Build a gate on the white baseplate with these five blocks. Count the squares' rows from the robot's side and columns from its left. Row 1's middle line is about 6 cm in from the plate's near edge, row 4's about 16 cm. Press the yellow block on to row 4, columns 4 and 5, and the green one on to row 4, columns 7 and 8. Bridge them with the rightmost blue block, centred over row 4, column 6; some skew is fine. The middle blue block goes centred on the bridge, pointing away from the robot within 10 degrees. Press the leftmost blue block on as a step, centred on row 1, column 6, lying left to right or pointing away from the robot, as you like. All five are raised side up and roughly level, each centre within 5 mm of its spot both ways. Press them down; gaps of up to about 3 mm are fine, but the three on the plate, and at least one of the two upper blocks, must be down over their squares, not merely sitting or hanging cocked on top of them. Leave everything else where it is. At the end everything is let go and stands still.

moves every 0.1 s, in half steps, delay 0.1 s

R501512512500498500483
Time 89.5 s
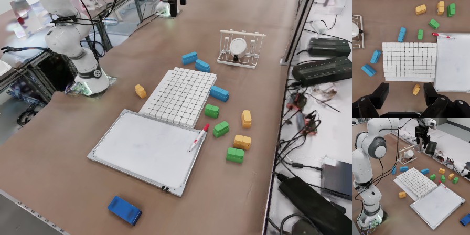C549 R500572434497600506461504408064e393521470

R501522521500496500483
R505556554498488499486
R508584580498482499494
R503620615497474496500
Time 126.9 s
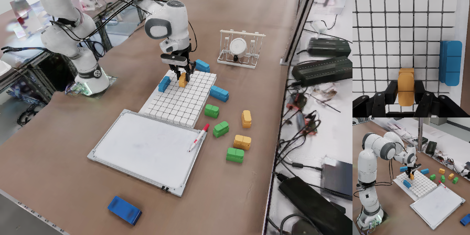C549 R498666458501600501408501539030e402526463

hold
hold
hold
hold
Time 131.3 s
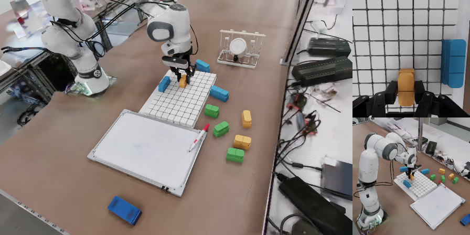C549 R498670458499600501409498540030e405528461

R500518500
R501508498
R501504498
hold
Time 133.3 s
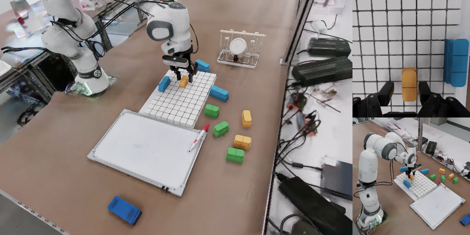C549 R500665458502600500408502539047e403527462

R518456449502448505500
R531474428504432506500
R550486404503418508500
R565494387503410508500
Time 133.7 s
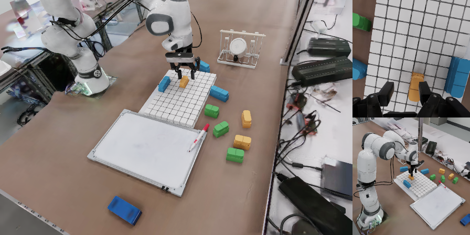C549 R504660449503600498401503511047e402527461

R576500377503406508500
R582504373505404507500
R584506374505404507500
R584504374505404507500
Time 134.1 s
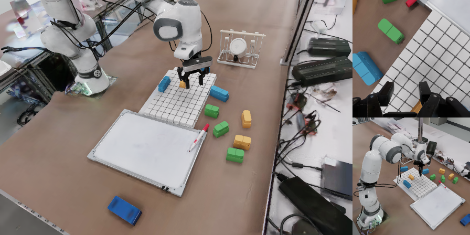C549 R514659430502600497407501464047e408534452

R579502385505406507500
R574500396505406507500
R562502415506418505500
R552502430506428505500
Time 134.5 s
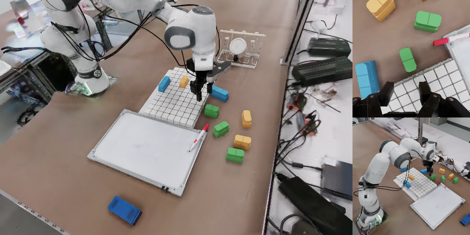C549 R524660414501600497432499427047e415543443

R538512450506446505500
R527522464507460504500
R517522479507476504500
R508516488507486504500
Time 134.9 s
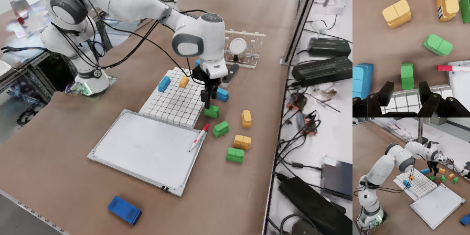C549 R528664408501600497450498413047e419550438

R504504493507492504500
R501494494505494503500
R501488494504496504500
R498486495503496504500
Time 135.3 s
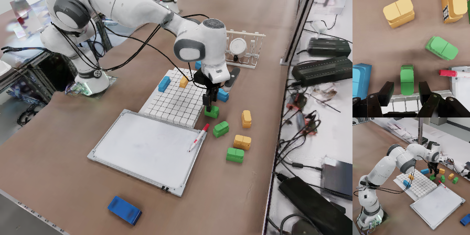C549 R529667408501600498452499412047e420552437

R498486495504496504500
R496488496504496504500
R496488496504498504500
R496490496504498504500
R496490496504498504500
R496490496504498504500
R496490496504498504500
R496488496504498504500
R498490495
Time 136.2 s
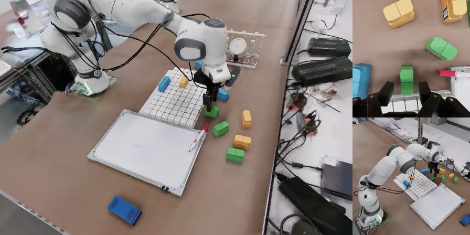C549 R529666407500600498452499412047e420553437

R499494497
hold
hold
hold
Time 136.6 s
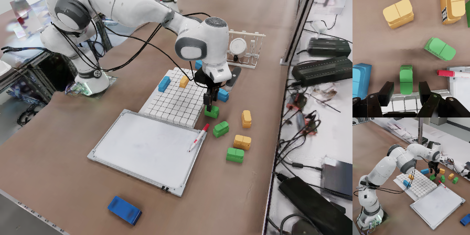C549 R529665407500600499452499412047e420553437

R498496499
R498496499
hold
hold
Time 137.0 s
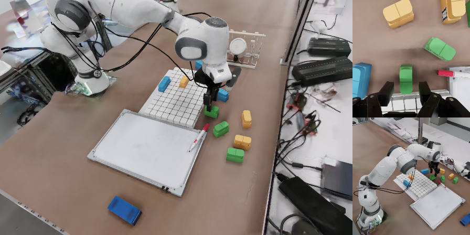C549 R529665407500600499453499412047e420554436

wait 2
R499516502
R500530504
R500538504
R502532501
R505528498
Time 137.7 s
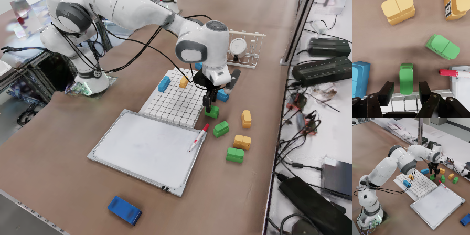C549 R528669408498600502453500412047e421555435

R510524494
R511522492496498494500
R512522490496498494500
R510524489494500495500
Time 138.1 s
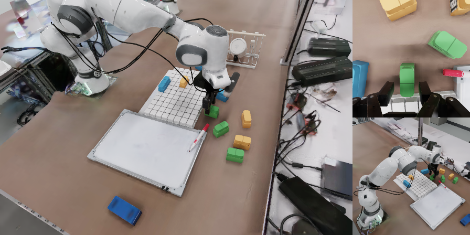C549 R528672409498600503453501412047e421557435

R510524489494500495500
R510522489494500495500
R509516491496500496500
R509510491496500496500
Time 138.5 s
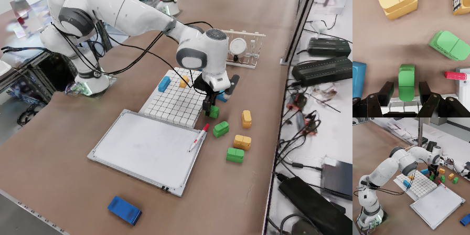C549 R528675409498600503454501411047e422558434

R509506491494500495500
R510504489494500495500
R510504489494500495500
R509504491494500495500
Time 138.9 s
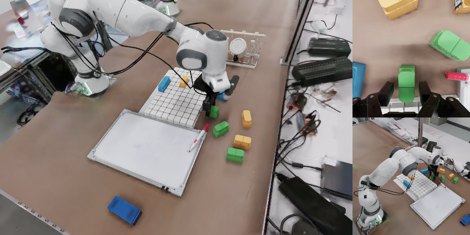C549 R528675408498600503453501411047e422558434

R509504491494500495500
R509504491496500496500
R507504490495500497500
R507504490495500497500
R507504490495500497500
R507504490495500497500
R507504490495500497500
R508504493496500496500
R508502497
R504500500
hold
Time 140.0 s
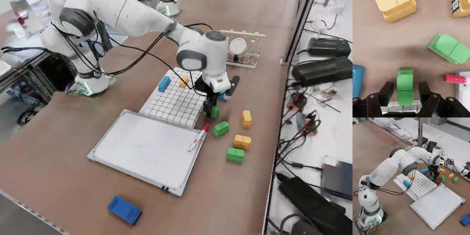C549 R529675407500600501454501411047e422558434

hold
hold
hold
R496500503
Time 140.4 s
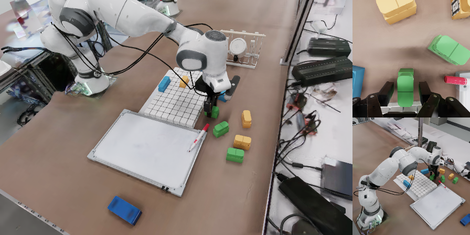C549 R529675407500600501454501411047e422558434

R495500502
R495500502
R495500502
R495498502
R496498500
R496498500
R496498500
R496496500499500502460
R496496500499500502460
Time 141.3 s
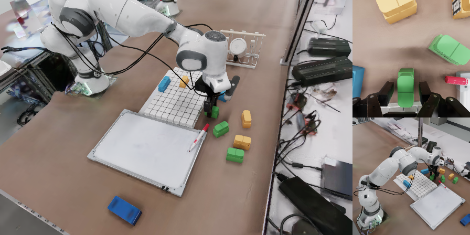C549 R529676407500600501454501411045e422558434

R496494500499500502460
R496494500499502502463
R496480500499502502470
R496466500499502502470
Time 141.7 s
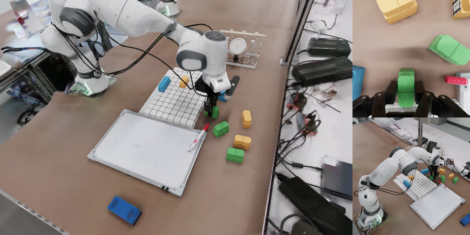C549 R529676407500600501454501411030e422558435

R496428500499502502470
R495396502
R484386510501508503490
R475388519503516504490
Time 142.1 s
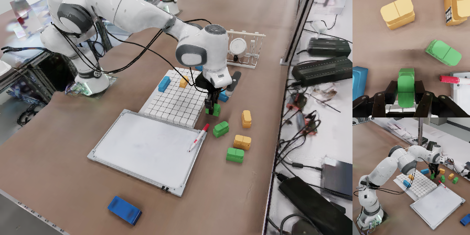C549 R531666406502600498453499412030e420554437

R456420534504538504490
R436454549506556505490
R408480564506574505490
R389492572506586505490
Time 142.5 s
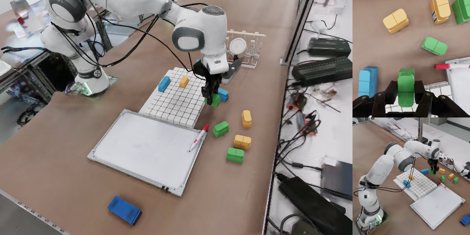C549 R527657410501600499435500424030e416546441

R377492578504594502490
R370488583502596501490
R365486585501598503490
R364484587499598502490
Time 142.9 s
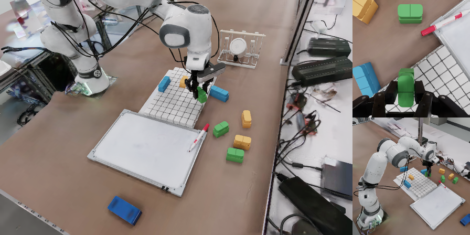C549 R513658421500600501408501461030e408535449

R373484580499598502490
R384484577498596499490
R403488566498588499490
R418492558498582499490
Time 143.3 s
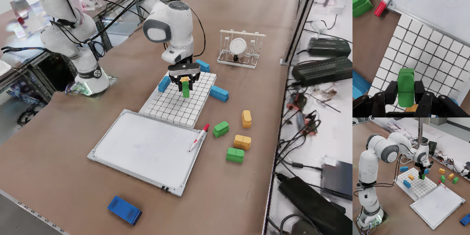C549 R497657431500600500400500508030e400527458

R438510545500566500490
R453528537501552498490
R471540528503532499490
R485546522503520499490
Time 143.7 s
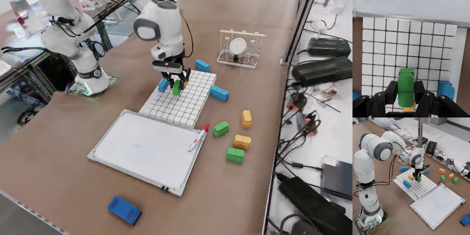C549 R489661435500600499406500535030e395523464

R494536517503510499490
R503530513503506499490
R507522512
R508516511
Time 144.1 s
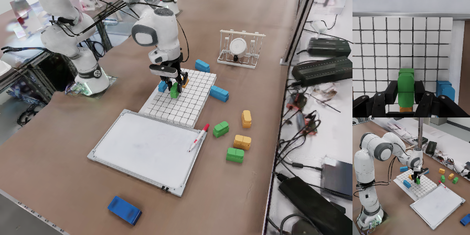C549 R487665436501600499408501539030e396524463

R509512509
R509508509
R507506508
R507506508
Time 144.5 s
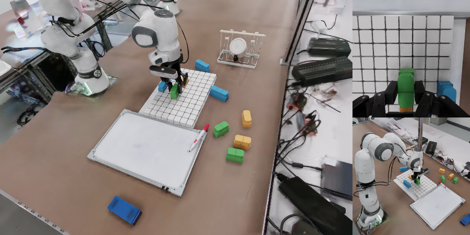C549 R487665436501600500408501539030e397524463

R509506509
R509506509
R509506509
R507506508
R507506508
R507506508
R508504506
R508504506
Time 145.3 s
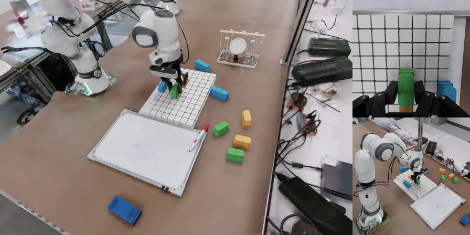C549 R487666436501600500408501540030e397524463

R507502504
R507502504
R507502504
R507502504
R507502504
R508500502
R506500501
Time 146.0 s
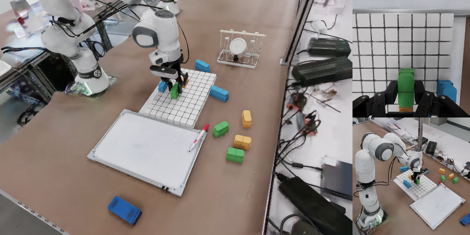C549 R487666437500600500408500540030e397524463

R506500501
R506500501
R506500501
R507498499
R507498499
R506498501
R504500500
hold
